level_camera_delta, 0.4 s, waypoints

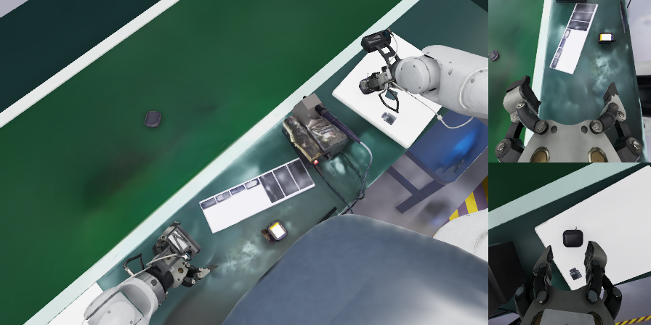R 361 942 582, -19 87 45, 92 0 39, 63. L -111 912 127, 51 57 65, 71 15 -69, 121. Camera 1017, 0 94 34, 100 0 0

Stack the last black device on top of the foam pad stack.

R476459474501486501501 L505504502499501501499
